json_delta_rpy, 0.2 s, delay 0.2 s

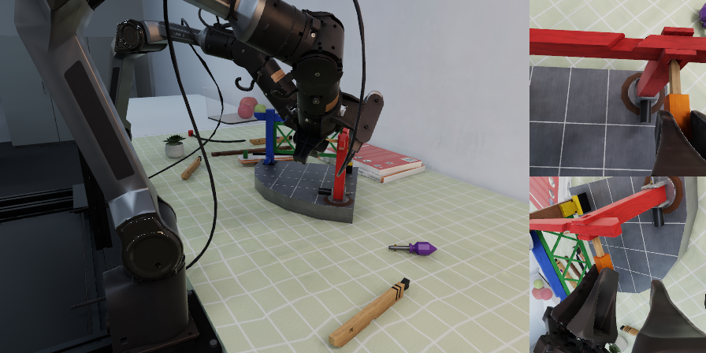R 302 -188 182, 43 59 -69, -64 -34 -69, 29. L 361 -94 170, 47 -44 -76, -68 -74 1, 13. Camera -46 -676 337, 42 84 -34, 89 -45 0

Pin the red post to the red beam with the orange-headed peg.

{"right": {"grip": 0.30}, "left": {"position": {"x": 2.4, "y": -2.3, "z": 0.3}, "grip": 0.00}}
